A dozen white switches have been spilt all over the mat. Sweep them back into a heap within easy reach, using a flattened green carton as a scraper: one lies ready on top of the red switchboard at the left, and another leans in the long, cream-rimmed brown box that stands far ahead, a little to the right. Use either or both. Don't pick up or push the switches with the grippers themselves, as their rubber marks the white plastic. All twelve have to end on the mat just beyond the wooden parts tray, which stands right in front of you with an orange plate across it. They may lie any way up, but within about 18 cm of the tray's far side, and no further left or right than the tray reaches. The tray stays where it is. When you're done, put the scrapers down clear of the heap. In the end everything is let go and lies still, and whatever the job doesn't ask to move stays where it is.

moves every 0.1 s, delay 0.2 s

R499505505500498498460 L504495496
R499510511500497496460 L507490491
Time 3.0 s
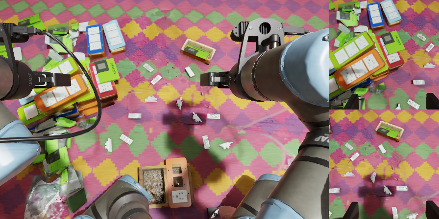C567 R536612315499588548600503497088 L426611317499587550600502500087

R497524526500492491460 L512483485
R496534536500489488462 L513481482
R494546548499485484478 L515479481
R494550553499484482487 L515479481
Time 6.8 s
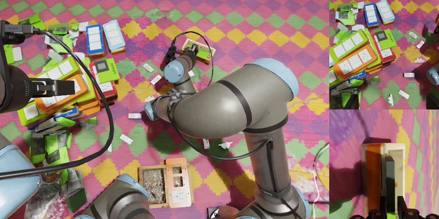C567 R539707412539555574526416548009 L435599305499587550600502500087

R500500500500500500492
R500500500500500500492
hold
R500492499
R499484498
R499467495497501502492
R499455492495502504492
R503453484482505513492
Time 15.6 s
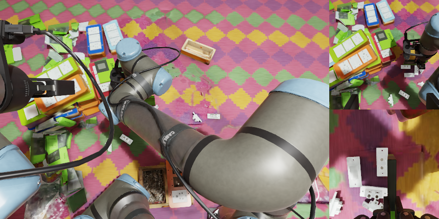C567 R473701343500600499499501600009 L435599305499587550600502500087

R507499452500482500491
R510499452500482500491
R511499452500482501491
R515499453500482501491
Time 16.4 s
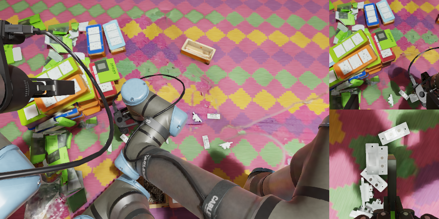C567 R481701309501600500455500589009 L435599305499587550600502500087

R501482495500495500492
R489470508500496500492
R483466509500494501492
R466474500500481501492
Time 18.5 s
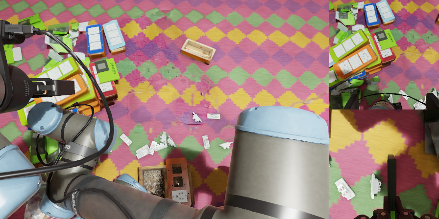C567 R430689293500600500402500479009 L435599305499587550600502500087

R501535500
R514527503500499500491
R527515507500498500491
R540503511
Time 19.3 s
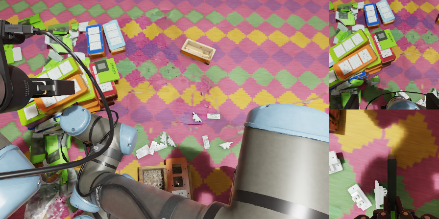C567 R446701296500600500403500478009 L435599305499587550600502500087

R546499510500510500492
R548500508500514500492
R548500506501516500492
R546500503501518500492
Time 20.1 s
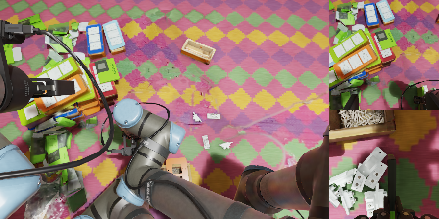C567 R478700300500600500401500510009 L435599305499587550600502500087

R491466504
R503469511500495500491
R521481517500491500491
R546494528500486500491
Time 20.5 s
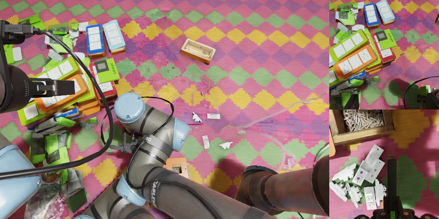C567 R477690301500600500401500511009 L435599305499587550600502500087

R559498534500484500491
R569500538500481500491
R569500539500480500491
R569500539500480500491
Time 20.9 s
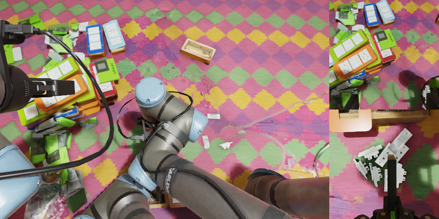C567 R496689312500600500400500491009 L435599305499587550600502500087

R570500539500480500491
R570500539500481500491
R569500539500481500492
R569500540500481500492
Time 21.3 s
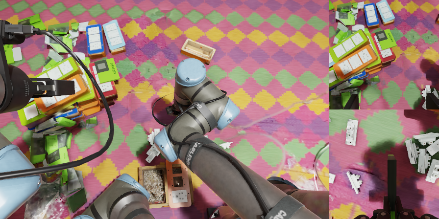C567 R521689325500600500406500466009 L435599305499587550600502500087

R569500540500480500492
R565500537500481500492
R561500534500483500492
R543500524500488500492
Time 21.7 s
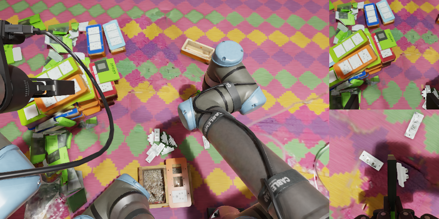C567 R546689339500600500417500444009 L435599305499587550600502500087

R530500517500492500492
R512501507500496500492
R506500504
hold
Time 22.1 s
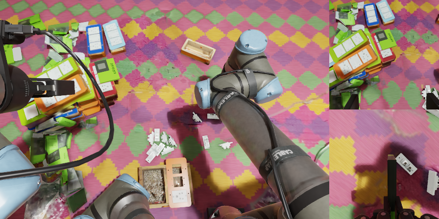C567 R559688346500600500425500434009 L435599305499587550600502500087

hold
R500509500
R500518500
R499530499
R498535499
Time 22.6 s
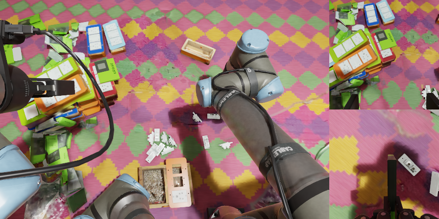C567 R559691346500600500425500434009 L435599305499587550600502500087

R487526489
R477513479
R467502470500499500492
R466500469
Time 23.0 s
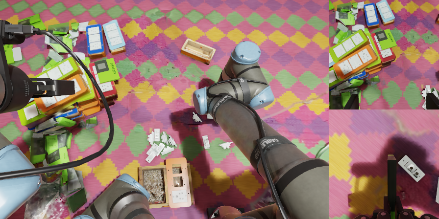C567 R555700343500600500425500434009 L435599305499587550600502500087

R464500467500498501492
R464499467
R463499466500498500492
R463499466500498500492
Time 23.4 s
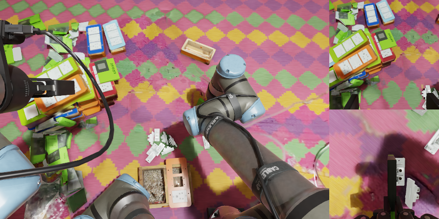C567 R543701331500600500426500433009 L435599305499587550600502500087

R464500466500497500492
R465500466
R465500466501498500492
R465500465
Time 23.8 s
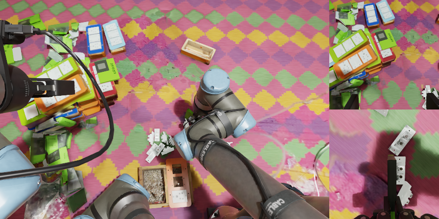C567 R529700319500600500428499430009 L435599305499587550600502500087

R471499469500498500492
R475498475
R491485490
R502473502
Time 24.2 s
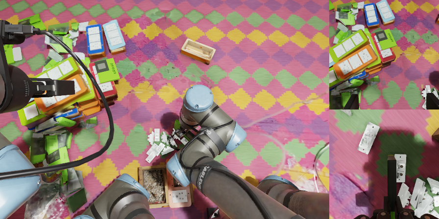C567 R518700308500600500430500429009 L435599305499587550600502500087

R521466511500502500492
R532470509500504500491
R554483505500510500492
R568492502501514500492
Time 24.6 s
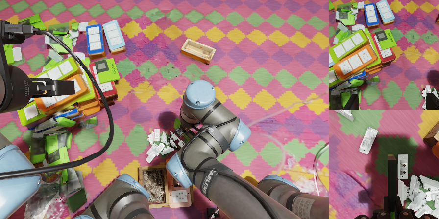C567 R523690309500600499428500430009 L435599305499587550600502500087

R581500500500517500492
R582500500500516500492
R578501500500516500492
R573501499500515500492
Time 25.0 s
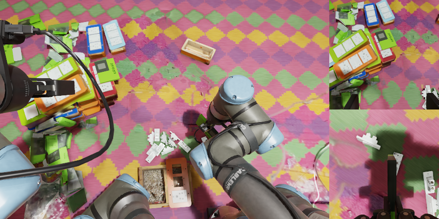C567 R549688310500600500417500445009 L435599305499587550600502500087

R553500500500511500492
R537499500500507500491
R515499500
R507500500
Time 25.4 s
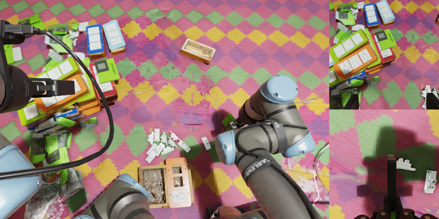C567 R570689309500600500409500458009 L435599305499587550600502500087

hold
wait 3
R500509500
R500518500
R500529500
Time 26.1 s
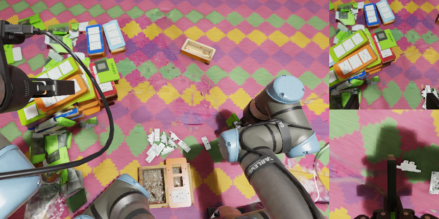C567 R572689309500600500409500459009 L435599305499587550600502500087

R499534500
R486525494500507500491
R473513489500512500491
R459501486500517500492
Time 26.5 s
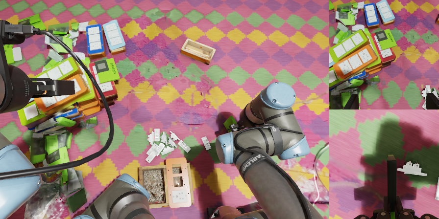C567 R571700309500600500408500460009 L435599305499587550600502500087

R455501486500518500492
R451500488500518500492
R451500491500517500492
R451499494500514500491
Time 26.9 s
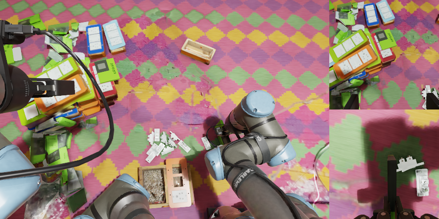C567 R555700304500600500402500482009 L435599305499587550600502500087

R451500495500513500492
R451500497500509500491
R451500499500507500491
R450499500500504500491
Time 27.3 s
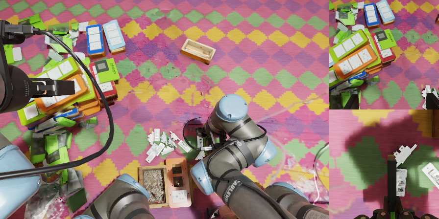C567 R538701302500600500400500498009 L435599305499587550600502500087

R450499500
R461497500
R472496501
R493481501
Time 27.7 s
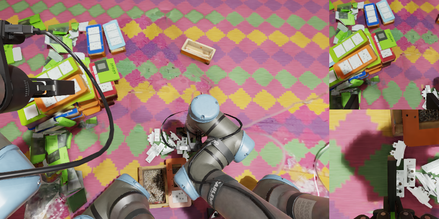C567 R521700302500600500400500501009 L435599305499587550600502500087

R507468500
R522468509499499507491
R526480518499497513492
R536499535497495525491
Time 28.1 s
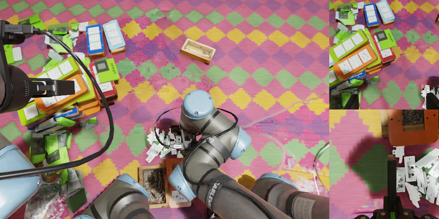C567 R521692303499600500400499501009 L435599305499587550600502500087

R541509545496493533491
R550517556495492540491
R551516557495492541491
R553516559495492542492
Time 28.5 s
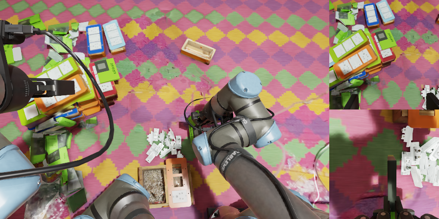C567 R535693317462592493408462494009 L435599305499587550600502500087

R553516557495492542492
R548517552496493538492
R543517545496493533492
R527521529497496521492
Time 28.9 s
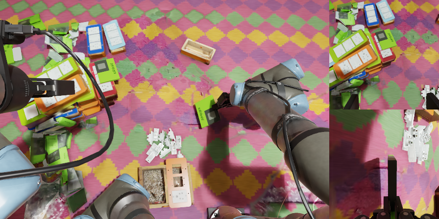C567 R555699338422561483440421490009 L435599305499587550600502500087

R516523517499498512492
R504524504499500503492
R502520502
R500512501
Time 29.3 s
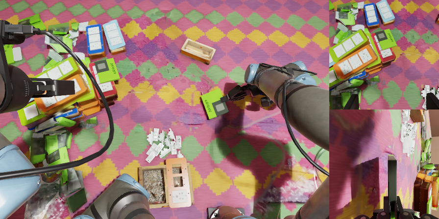C567 R562707345413544479457410490009 L435599305499587550600502500087

R500505500
hold
hold
hold
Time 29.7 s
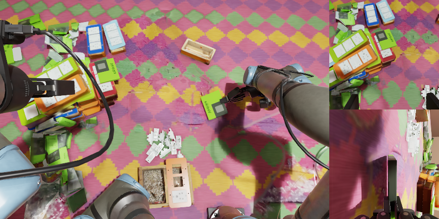C567 R562710345413544479457410490009 L435599305499587550600502500087

R500500500500500500520
R500500500500500500520
R500500500500500500520
R500500500500500500510
hold
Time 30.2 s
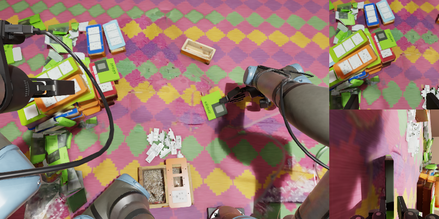C567 R562710345413544479457410490029 L435599305499587550600502500087

hold
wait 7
R507501502
R514501504
R526499507
